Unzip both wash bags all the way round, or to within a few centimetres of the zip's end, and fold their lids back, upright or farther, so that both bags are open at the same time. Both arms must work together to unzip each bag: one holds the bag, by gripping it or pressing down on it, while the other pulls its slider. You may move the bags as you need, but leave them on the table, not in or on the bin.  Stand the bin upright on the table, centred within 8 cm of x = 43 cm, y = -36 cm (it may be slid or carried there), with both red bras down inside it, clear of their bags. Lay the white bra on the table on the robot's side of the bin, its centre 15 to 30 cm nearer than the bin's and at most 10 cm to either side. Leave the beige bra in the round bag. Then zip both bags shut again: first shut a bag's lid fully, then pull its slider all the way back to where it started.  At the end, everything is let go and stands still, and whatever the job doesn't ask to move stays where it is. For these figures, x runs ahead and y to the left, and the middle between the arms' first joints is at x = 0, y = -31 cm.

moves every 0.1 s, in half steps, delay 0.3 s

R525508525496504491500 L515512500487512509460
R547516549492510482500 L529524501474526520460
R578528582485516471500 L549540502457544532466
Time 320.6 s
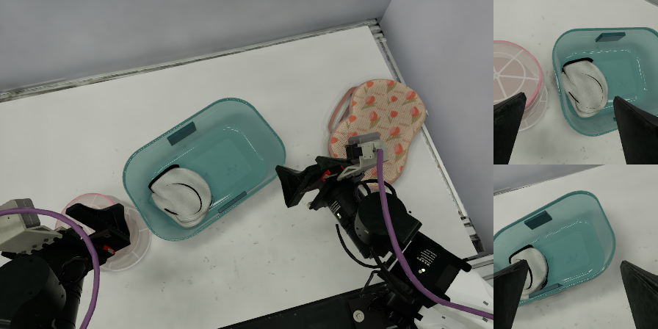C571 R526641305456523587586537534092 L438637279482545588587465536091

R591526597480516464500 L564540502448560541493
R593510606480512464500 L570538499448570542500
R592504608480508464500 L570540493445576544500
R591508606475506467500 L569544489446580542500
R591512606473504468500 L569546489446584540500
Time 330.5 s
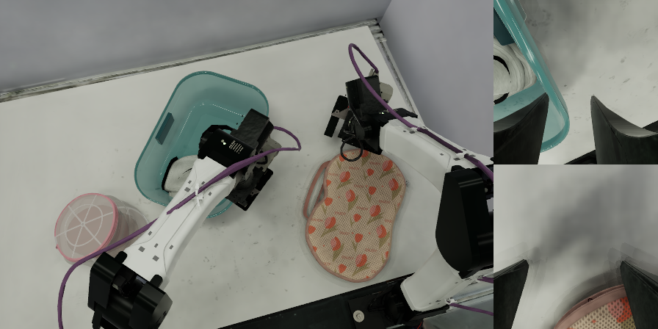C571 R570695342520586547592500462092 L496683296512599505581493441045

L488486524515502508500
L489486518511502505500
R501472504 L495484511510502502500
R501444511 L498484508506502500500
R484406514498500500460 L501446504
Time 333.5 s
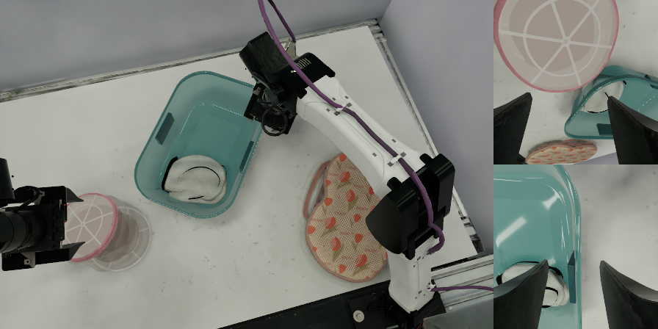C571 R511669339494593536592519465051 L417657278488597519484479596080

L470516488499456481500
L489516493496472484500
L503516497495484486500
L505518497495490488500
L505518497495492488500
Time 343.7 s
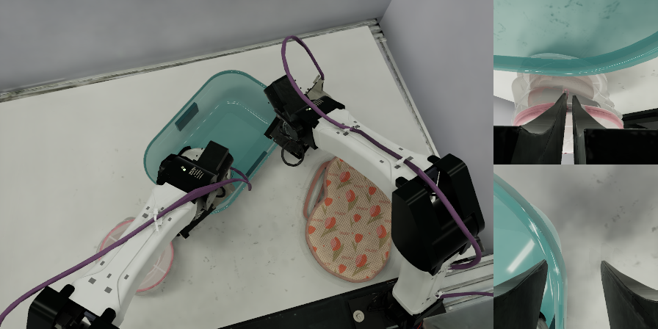C571 R524689336502592539582521446053 L461680281474596501566519428009

R499508498 L500494500
R499508498 L498494500
R499508498 L498494500
R500508498 L498494500
R500508498 L498494500
R500508498 L498494500
R500508498 L496494499
R502506499 L497496497
R502506499 L495496497
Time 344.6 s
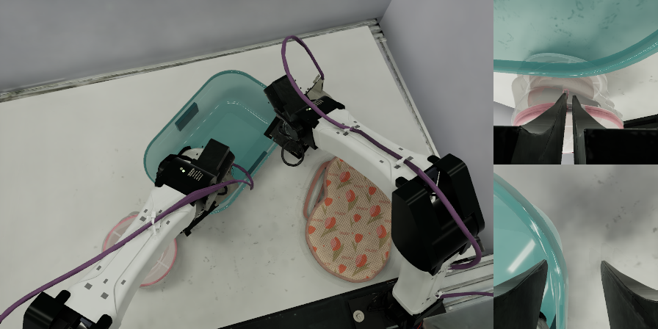C571 R524689336502592539582521447053 L462679283476597505566520427009

R500506498 L495498495
R500504498 L495498495
L497498497
L496500499
hold
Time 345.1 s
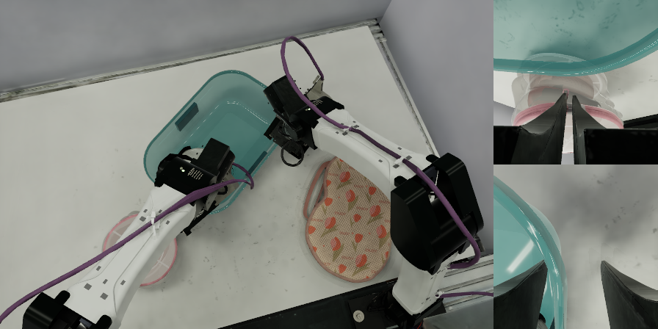C571 R524690336502592539582521446053 L462679283476597505566520427009

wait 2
R490476499
R482454499
R484408475
R484362457
R495364439505476495460
R507368432513450491460
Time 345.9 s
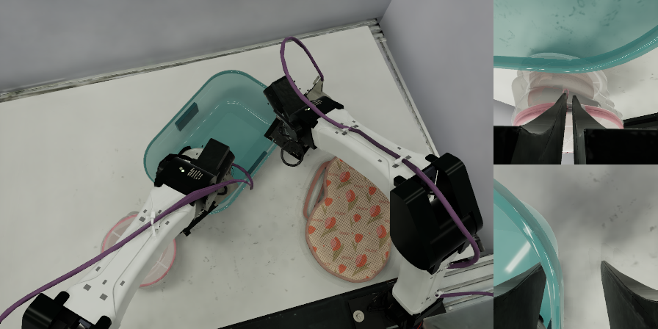C571 R524689335503593538582519446053 L462678283476597505565520427009

R519390435520426485460
R530426429521408474486
R533456428521398468493
R525464436525392467500
R517460442531390469500
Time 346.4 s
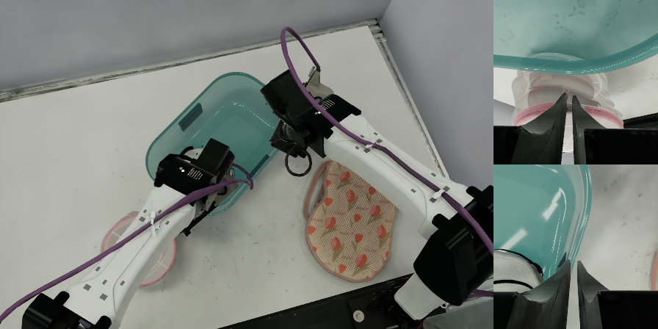C571 R523672325498591542592518465004 L462678283476597505565520427009

R512454443536390472500
R505450448540390473500
R502452451542392472500
R493456455543394470500
R489462456545394468500
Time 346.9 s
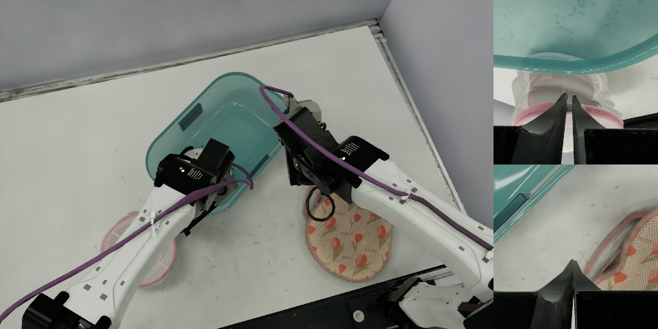C571 R530670310490587547597497525000 L462678283476597505565520427009

R482464456548398467500
R480466458552400468500
R466464456555400471500
R456464454556402475500
R441466454559402478500
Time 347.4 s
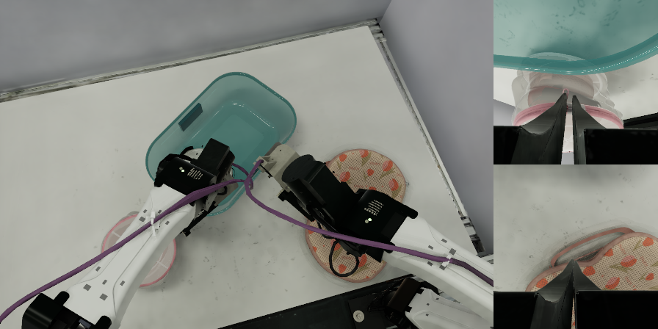C571 R531667297474581553561470574000 L462678283476597505566520427009

R429468455561404480500
R416470456564406483500
R406468457566408486500
R400466456569410489500
R394462454570412493500
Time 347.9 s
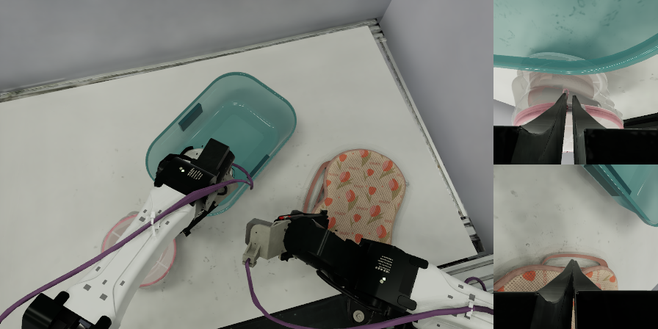C571 R524666285455571553502441581000 L462678283476597505566520427009

R391462452573414496500
R389464449575414498500
R387464451578416501500
R383460450580416504500
R363454447570428510500
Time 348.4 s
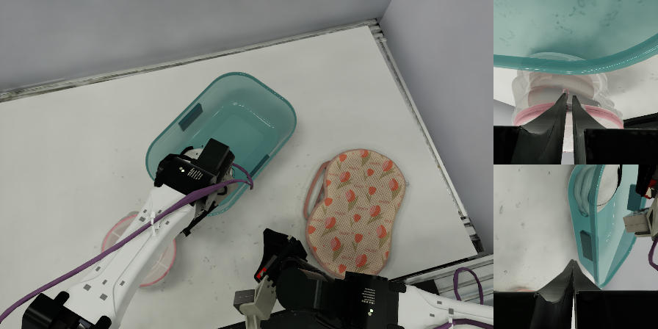C571 R509668275435561546456421543000 L462678283476597505566520427009

R347452443556438514500
R325448449537456518500
R306434461523472524500
R295414479511482532500
R304418491507488531500
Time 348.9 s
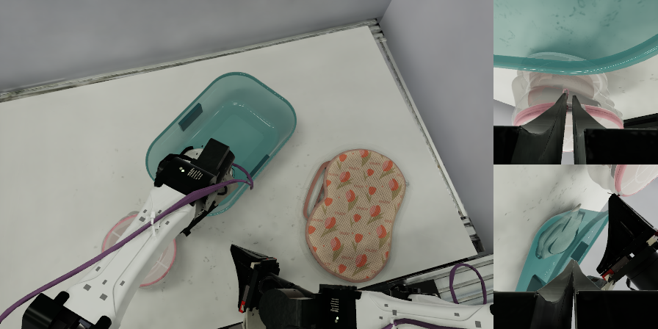C571 R492674267424554536439421489000 L462678283476597505566520427009

R329432508502492523500
R341446517501492519500
R362454514500492515500
R383464516499494510500
R409470510500494506500
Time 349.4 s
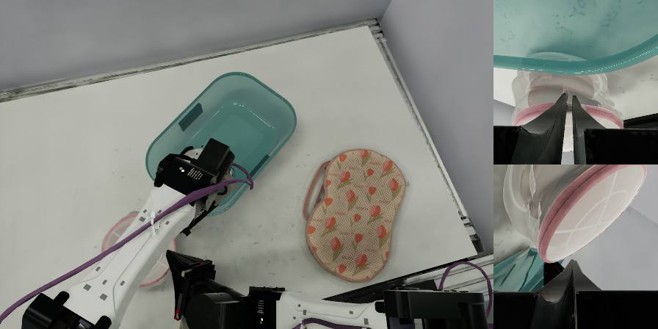C571 R458670264418546533446419479000 L462678283476597505566520427009

R425472504499492506500
R450484502499492506500
R467496500499494506500
R477512500499494506500
R478528498499494506500 L497504497496500501492
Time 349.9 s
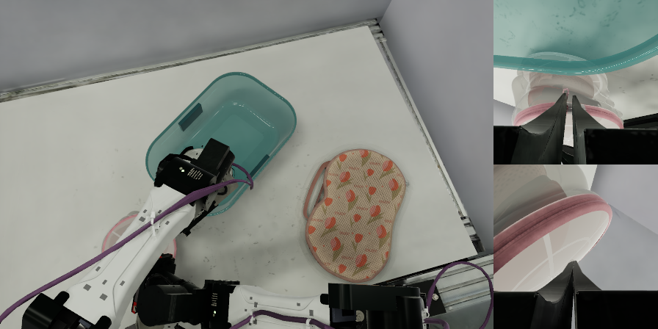C571 R441669267417544534448417479000 L462678283476597505566520427009

R486550497496494499500 L497506497
R495572495494492490500 L497508497
R517616490491492471500 L501508496
R539662485487490453500 L503508497
R564704483484492434500 L503514497
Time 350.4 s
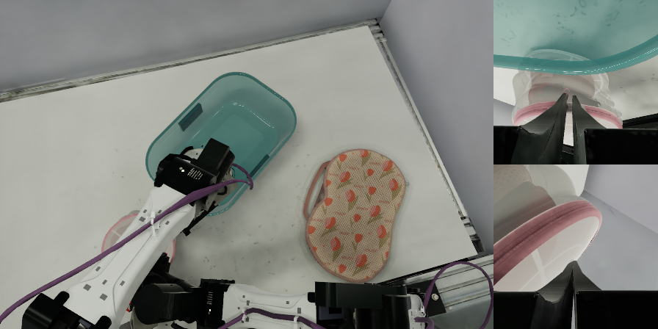C571 R438669268415538535453415478000 L462678283475597505565521427009

R588740479479492418500 L503522497
R616778476475492403500 L503528497
R644812471471492387500 L503530497
R676840466466494374500 L503524497
R710868463462496358500 L503518497
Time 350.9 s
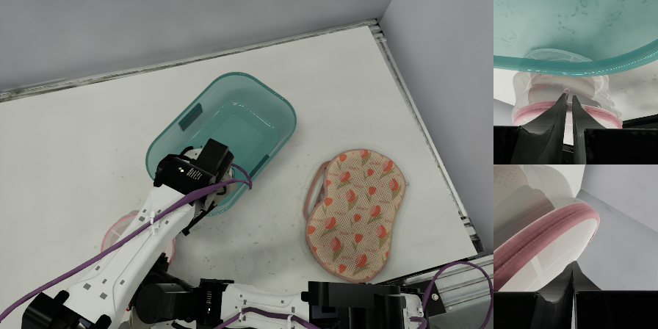C571 R437670268414536535455414478000 L461679283475597505565521427009

R708862462463496361500 L503514497
R707856464463496361500 L503510497
R705854464463496363500 L501510496
R705854464463496363500 L501508496
R705854464463496363500 L501506496
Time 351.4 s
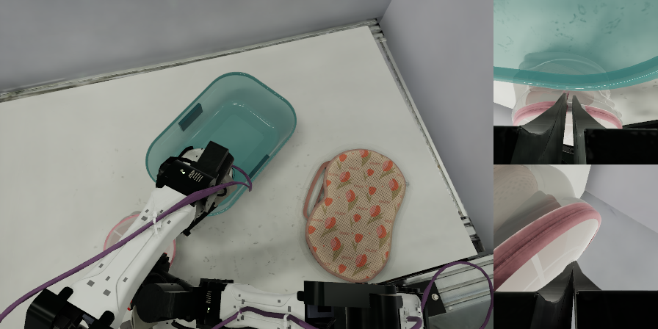C571 R437673268415538535453415478000 L461681283475597506565521427009

R706852462463496363500 L503506497
R706852462463496363500 L503506495
R706852462463496363500 L501504496
R706852462463494363500 L501504496
R706852462463494363500 L501504496
R706852462463496363500 L501504496
R706852462463496363500 L501504496
R706852462463494363500 L499504496
R704852461463496363500 L501504496
R706852462463496363500 L501504496
R704852461463494363500 L501504496
R704852461463494363500 L499502496
R704852461463494363500 L499502496
R704852461463494363500 L493502502500496500492
R704852461463494363500 L488500507502492499492
R704852461463494363500 L478498515505482497492
R706852462463496363500 L469494523507474498492
R704852461463494363500 L459492531511462497492
R704852461463494363500 L450490535513454499492
R704852461463496363500 L444488533516448500492
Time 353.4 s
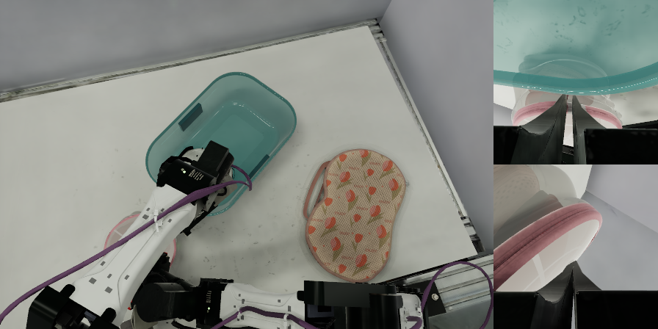C571 R437673269415538535452415478000 L461682283476597505567520428009

R704852461463494363500 L438488532518442503492
R706852462463496363500 L435486529519438505492
R704852461463494363500 L432486524519436505492
R704852461463494363500 L429486519519436507492
R704852461463494363500 L428486515519434507492
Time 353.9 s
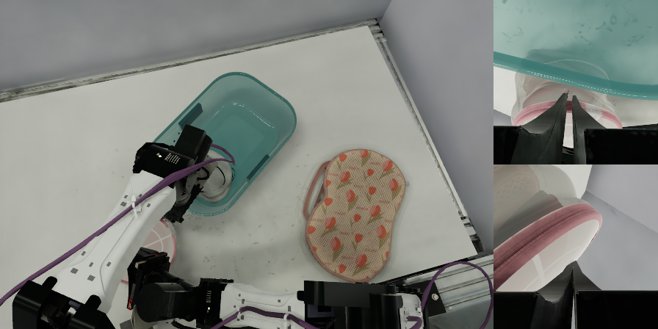C571 R437673269415538535452415478000 L457681287480598503583519447009

R704852461463496363500 L428486508519434507492
R704852461463494363500 L427488504519434507492
R704852461463494363500 L432490499516442508492
R705852464463496363500 L437490496514450510492
R705852464465496363500 L448492495512462511492
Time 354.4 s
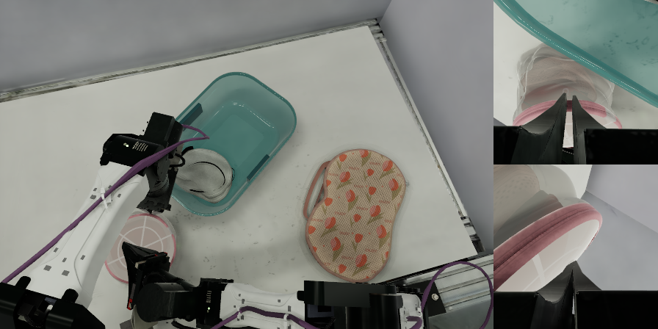C571 R437673269415538535452415478000 L449679290481598504597519485009

R705852464465496363500 L458494495508474510492
R705852464465496363500 L466496495505486512492
R705852464465496363500 L468496496505490512492
R705852464465496363500 L468496496505490512492
R705852464465496363500 L468496496505490512492
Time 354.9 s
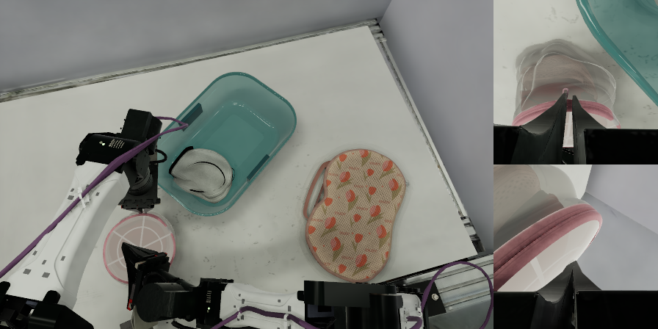C571 R437673268415539535453415478000 L444678290481598504598518507009

R705852464465496363500 L468496496505490512492
R705852464465496363500 L468496496505490512492
R705852464465496363500 L468496496505484512492
R705852464465496363500 L467496494505476512492
R705852464465496363500 L452492488510462511492
R705852464465496363500 L438490482512448509492
R705852464465496363500 L426486475514434510492
R705852464465496363500 L423486468516426508492
R705852464465496363500 L424488460516422508492
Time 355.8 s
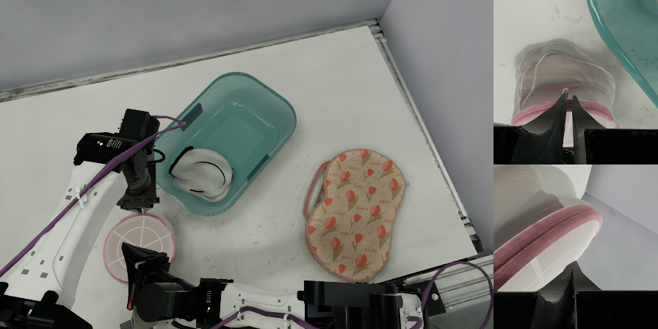C571 R437673268415539535453415478000 L443677290481598504597518514009

R705852464465496363500 L425488452516420508492
R705852464465496363500 L431490445515420508492
R705852464465496363500 L437492441512422509492
R705852464465496363500 L444494434510422509492
R705852464465496363500 L450496429511420507492
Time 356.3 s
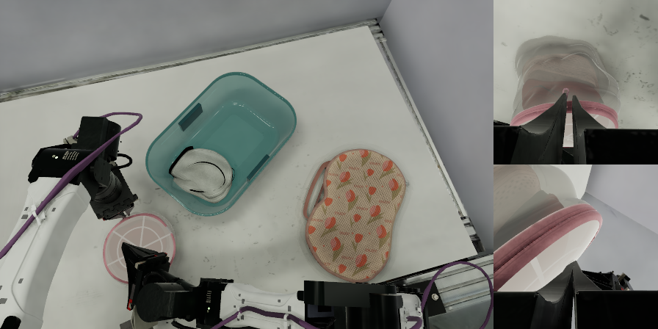C571 R437673268414539535453415478000 L434675287481598507582512556009

R705852464465496363500 L457498425511420507492
R705852464465496363500 L462500420509418506492
R705852464465496363500 L471502418507420506492
R705852464465496363500 L480504416507420504492
R705852464465496363500 L487506414508420502492
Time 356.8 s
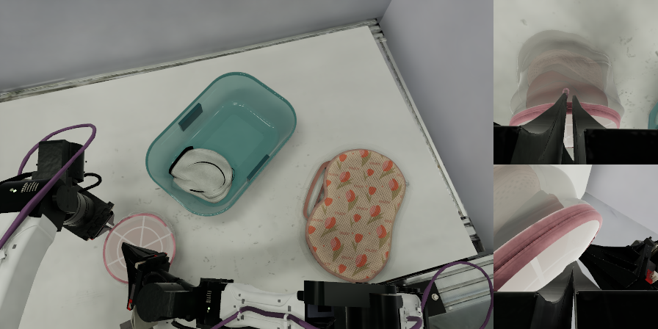C571 R437673268414539535453415478000 L427674280480598509548502588009

R705852464465496363500 L495508414508420500492
R705852464465496363500 L503510416508422500492
R705852464465496363500 L509510418508422500492
R705852464465496363500 L516512421509424498492
R705852464465496363500 L522514423507426496492
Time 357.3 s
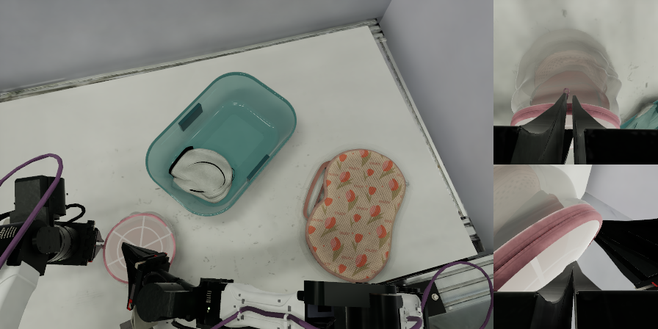C571 R437673268414539535453415478000 L423673269477597509501491600009

R705852464465496363500 L523514434505438497492
R705852464465496363500 L523512444503450497492
R705852464465496363500 L519510457500468498492
R705852464465496363500 L517510467499482496492
R705852464465496363500 L512508476497492497492
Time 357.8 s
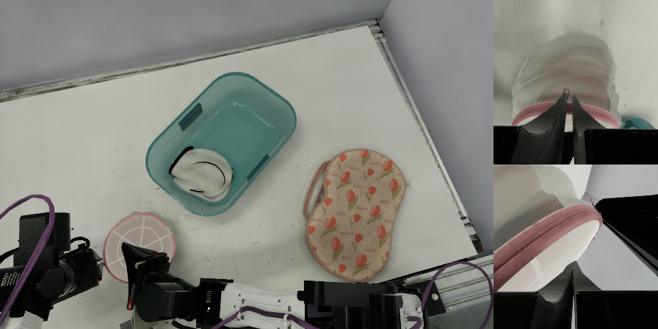C571 R437673268414539535453415478000 L425674259474596507459482589009

R705852464465496363500 L509506480
R705852464465496363500 L509506482
R705852464465496363500 L509506482
R705852464465496363500 L506506483
R705852464465496363500 L506506485
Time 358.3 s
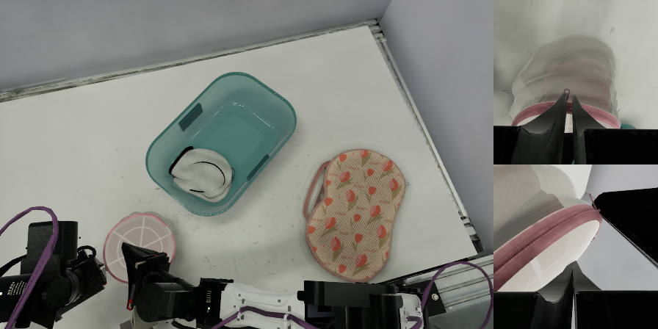C571 R437673268414539535453415478000 L426675257474596505448482584009

R705852464465496363500 L506506485496506499492
R705852464465496363500 L505504487496506499492
R705852464465496363500 L505504487496506499492
R705852464465496363500 L505504487494506499492
R705852464465496363500 L505504489494506499492
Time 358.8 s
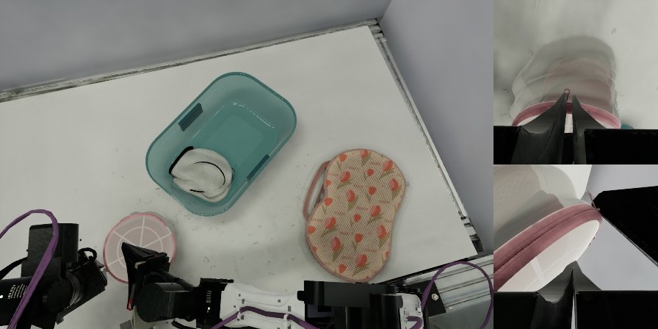C571 R437673268414539535453415478000 L426675256475597505446481582009

R675786470471496385500 L505504489494506499492
R642720476476498409500 L505504489494506499492
R609654484482498432500 L505504489494506499492
R568590491489498456500 L505504489494506499492
R523526498497498481500 L505504489494506499492
R484460504502498507500 L505504489494506499492
R509424506502498507500 L502498490496506499492
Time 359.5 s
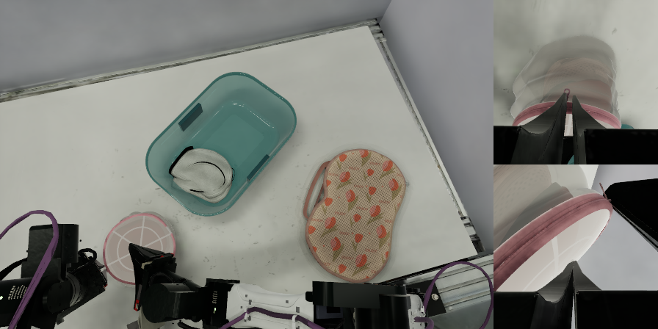C571 R441674268416542534450416479000 L426675256475597506446481582009

R535392507 L501492494496504501492
R565376504 L501486496
R586364501500498508500 L498482500498502501492
R565400498501502502500 L495480503
R537452493502506492500 L495478505
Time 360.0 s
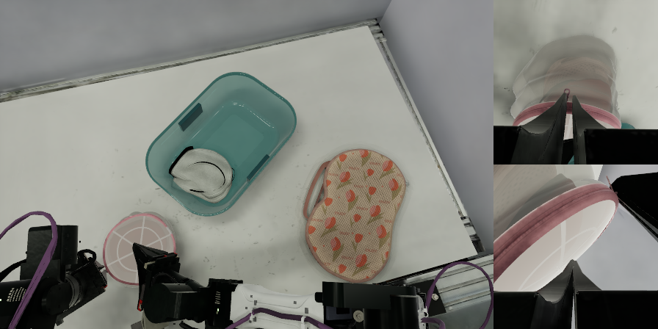C571 R444671268418545535447418479000 L427674256475597506446481582009

R516498494503512482500 L495482505
R510518492504514476500 L495486505
R499508487503516480500 L494490507
R495498488502518484500 L494490509
R494492490502518486500 L485490525501522502492
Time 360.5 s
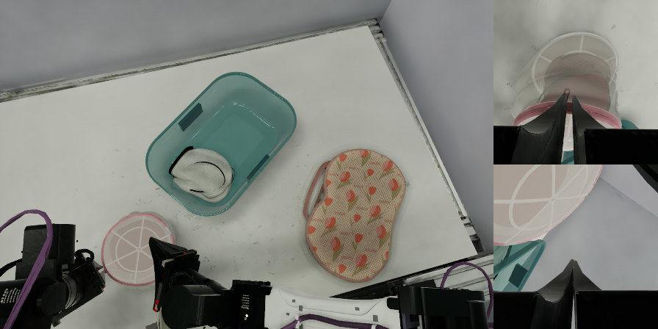C571 R456660269421547540442421479000 L427672256475597505447482583009

R498494493502518486500 L478490540501544504492
R499492496501516488500 L472490563503572505492
R499492496501514490500 L469490583507590504492
R497486497499510496500 L476490603511604505492
R493480496498508501500 L481490615516612504492
